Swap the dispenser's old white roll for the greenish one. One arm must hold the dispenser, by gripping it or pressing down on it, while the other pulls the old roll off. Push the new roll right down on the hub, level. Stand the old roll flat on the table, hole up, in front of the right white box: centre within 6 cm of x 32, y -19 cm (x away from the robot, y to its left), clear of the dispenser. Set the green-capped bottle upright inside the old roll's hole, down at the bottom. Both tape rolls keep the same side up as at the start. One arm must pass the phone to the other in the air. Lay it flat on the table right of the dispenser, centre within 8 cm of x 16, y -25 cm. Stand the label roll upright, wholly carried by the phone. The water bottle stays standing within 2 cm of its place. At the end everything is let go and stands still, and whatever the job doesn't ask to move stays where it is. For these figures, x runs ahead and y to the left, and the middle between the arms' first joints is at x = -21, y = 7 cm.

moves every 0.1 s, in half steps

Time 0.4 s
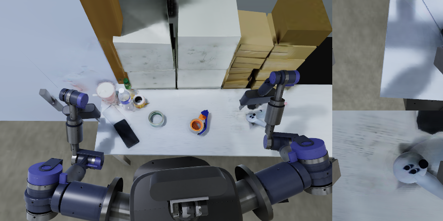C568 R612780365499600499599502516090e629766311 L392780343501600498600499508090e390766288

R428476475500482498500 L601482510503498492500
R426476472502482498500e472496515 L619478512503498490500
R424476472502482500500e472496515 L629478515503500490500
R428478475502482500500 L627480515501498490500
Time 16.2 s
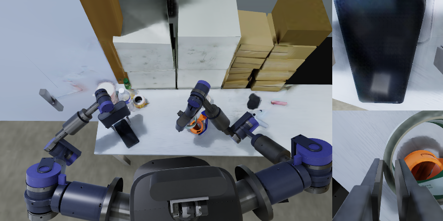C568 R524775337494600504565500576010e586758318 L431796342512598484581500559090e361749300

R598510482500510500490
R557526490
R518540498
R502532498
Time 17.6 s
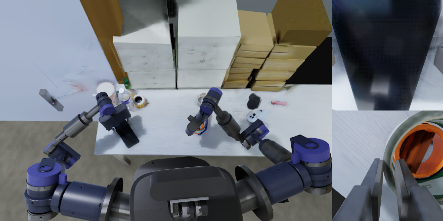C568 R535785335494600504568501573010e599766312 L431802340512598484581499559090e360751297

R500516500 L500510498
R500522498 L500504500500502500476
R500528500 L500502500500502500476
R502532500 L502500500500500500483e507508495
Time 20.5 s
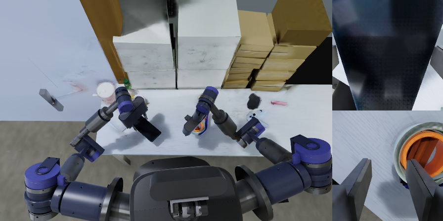C568 R529779334494600504567501574036e592762314 L462785341516598488563500578083e391754307

R416422494505494507514 L592468505500480498490
R399446490511488511525 L576472504500482500490
R387464487515482516522 L564476502500488500490
R387480485514480518526 L534488501500494500490e540500500
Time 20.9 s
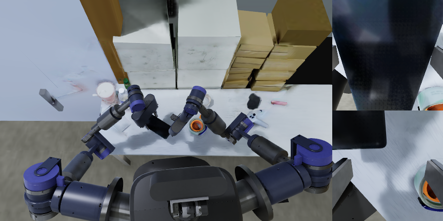C568 R507769332484598511560501580074e578756316 L477780342517598489554500584083e404752311

R389486487516480520520 L510496501e517506494
R428508493511486511508e493494505
R468528501504494502500e511502509
R487528507
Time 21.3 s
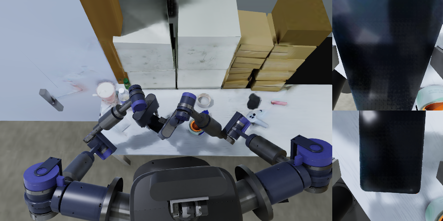C568 R494770331476596516553499585089e575755316 L477780342517598490553500585083e406752310

R496518504
R498508502
R500502500
hold
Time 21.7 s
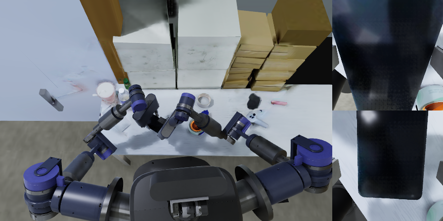C568 R493772331476596516553499585089e576756315 L477779342517598490553500585083e406752310

hold
R500510502
R500520504
R497528506498502500500
R495532508
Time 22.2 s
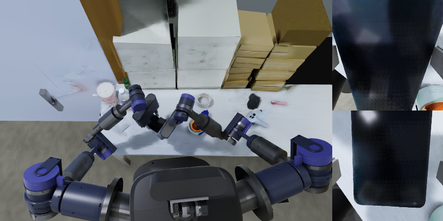C568 R493776332476596516553500585089e577757315 L477779342517598490553500585083e406752310

R495528506
R496524504e515502508
R498514502500500500479e511500511
R502506502500500500479
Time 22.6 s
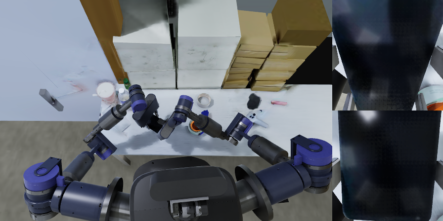C568 R492781333476596515553500585083e580758315 L477780342517598490554500584083e406752310

R500500500500500500486
R500498500500500500486
R500500500500500500486
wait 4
L500500500500500498514
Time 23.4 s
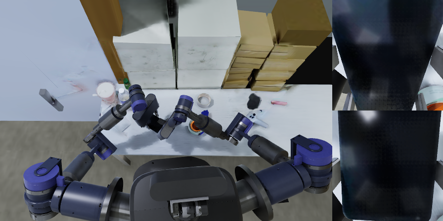C568 R492781333476596515553500585083e580758315 L477780342517598490554500584085e406752310

L500500500500500500508
hold
hold
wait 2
L496478502
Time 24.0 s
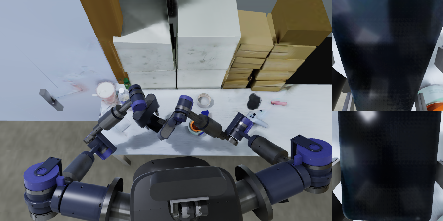C568 R492781333476596515553500585083e580758315 L477779342517598489553500585091e405752311

L491456505
L461452512506518501490
L428454517510536503490
R510500501 L399460522513546507481
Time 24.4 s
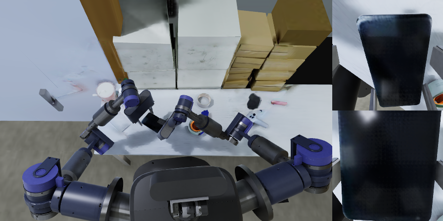C568 R493781333476596515553500585083e581758315 L466770344513599491568497573077e400747315

R522500502500496500490 L385464525517556510484e430476519
R548500505500490500490e546508519 L380464530521558512479e422476512
R570500507500488500490e566512521 L382464532521558510483
R597502514500484500490 L384464536525558509484
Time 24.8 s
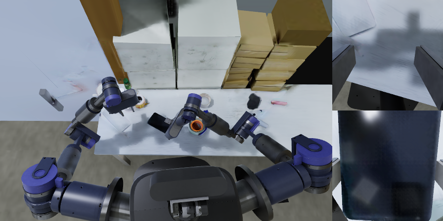C568 R504781334475596514546499589083e591760319 L442762351505600503594494534049e382742318

R615502516500480500490 L387464541527556509488
R625502517500480500490 L396466554529554507495e398474480
R623504516500478498490 L405468563532554505500e401480466
R627504517500478498490 L419478584530554501500
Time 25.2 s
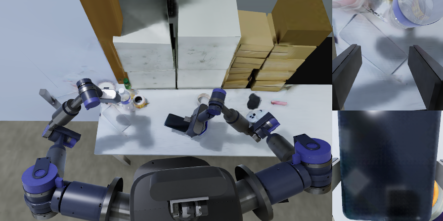C568 R530782337473596509530499595083e615762320 L421755363507597523599495489041e361736313

R627502517500480500490e620504486 L435486602528554499500
R627502515500480500490e621500478 L464500613522550496500
R627502513500478500490 L490512620517548496500e490494497
R627502515500478498490 L519530614511542495500e522502516
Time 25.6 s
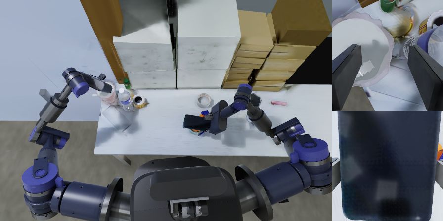C568 R556782340472596504513499599083e642761316 L416756387521592532587498451041e351733309

R629502517500480498490 L538546606507534495500
R629502517500480498490 L542558581504524498500
R629502515500480500490e620460450 L542568563502516500500
R617508514500482500490e604462442 L534560540502510502500
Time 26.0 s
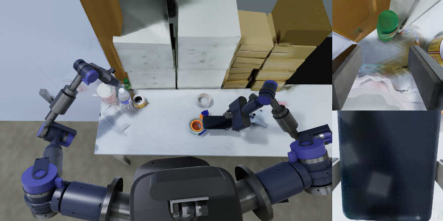C568 R582782343471596501496498600083e667754308 L424769404527591531578498437041e358734314

R605516511498484498490 L524548525
R572536505498490498490 L515530514
R542554502 L507520509
R524558500 L504510504
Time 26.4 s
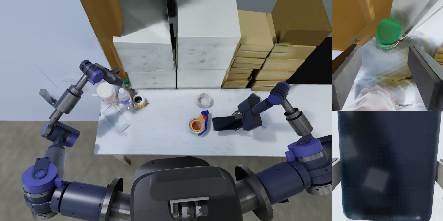C568 R594788345471596498490499599083e680748299 L427774407527591531577499437041e361735315

R516554500
R508536499
R504522498
R502510500
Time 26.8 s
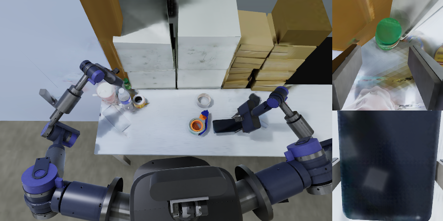C568 R597797345472596498490499599083e682748294 L427774407527591531577499437041e361735315

hold
hold
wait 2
R500508500 L504508502
R498516500 L510518505
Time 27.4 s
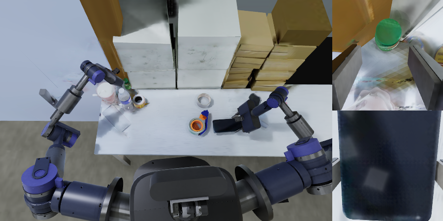C568 R597798345472596498490499600083e682748293 L427776407527591531577499437041e362735315

R498522500500498498490 L514526505
R498526500 L516532506
R498524500 L513530507
R500520500 L509526507500498502500
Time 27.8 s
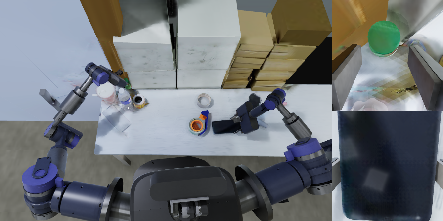C568 R596803345473596498489499599083e682749292 L430782409527591531577499437041e364737314

R500512500 L507522507
R500508500 L507520507
R500504500500500500514 L505514507
R500500500500500500508 L504512504
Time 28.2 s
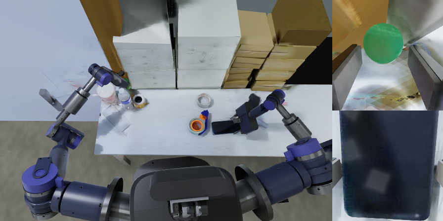C568 R597804345473596498489499599088e682750292 L431785410526591532578500437041e366738315

L502506502500500500478
L502502500500500500478
L500500500500500500487
L500498500500500500487
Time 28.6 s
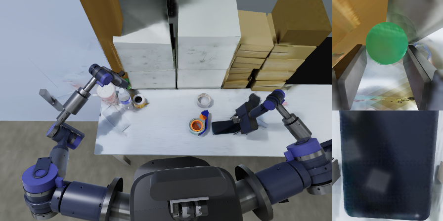C568 R597804345473596498489499599090e682750292 L432786410526591532578500437033e366738315

L500500500500500500487
R502488500 L498492498
R506476501 L496482496
R496454502 L496480496
R486438503 L496480498
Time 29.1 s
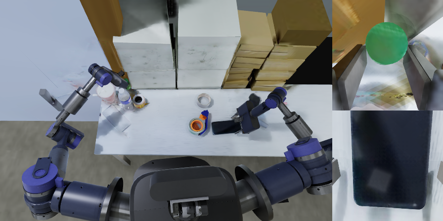C568 R596798345473596497489500599090e680750295 L431784409526592531577500437033e366738315

R449426509 L496488498
R414424511e401540584 L498496500
R396438520502502502500e381542584
R387452523
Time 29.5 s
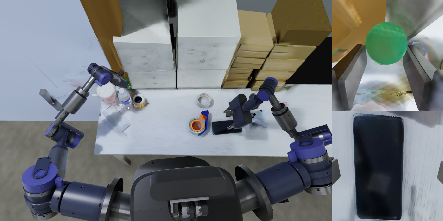C568 R579784348473596498491499600090e662755310 L431783409526592531577500437033e365737315

R383472528502502504500
R378486534501506506500
R376492536501506506500
R378494536501504506500
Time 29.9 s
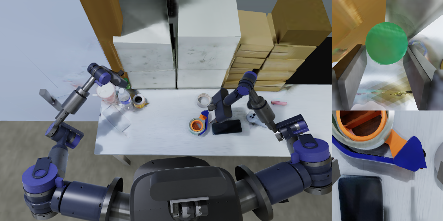C568 R554781355469595500495498600090e639758322 L431783409526592531577500437033e365737315

R376494534499506506500
R376492534499506506500e391500523
R378492534501506506500e394494519
R376494534499506506500
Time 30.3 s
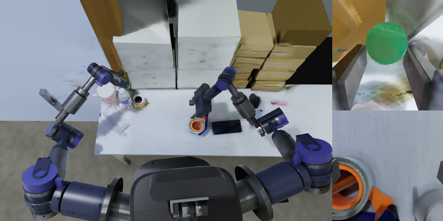C568 R528780362465594501500499600090e617757328 L431783409526592531577500437033e365737315

R376494534499506506500
R376492534501506506500
R378492534501506506500
R378492534499506506500
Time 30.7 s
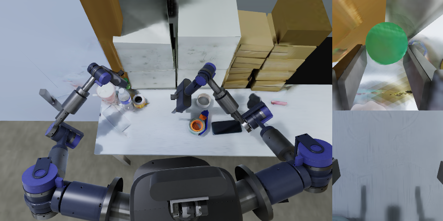C568 R506779369462592503504499600090e600753331 L431783409526592531577500437033e365737315

R378492534499506506500
R378492532501506506500e400462498
R380492532501506506500e400458492
R378492532499504506500
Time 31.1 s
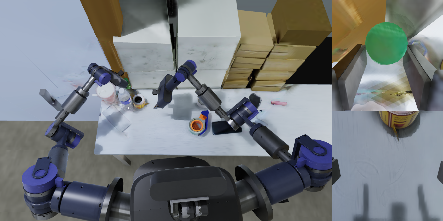C568 R477779377458591505510499600090e578743331 L431783409526592531577500437033e365737315

R386498531500504504500
R395504526502504504500
R430520515
R463534504
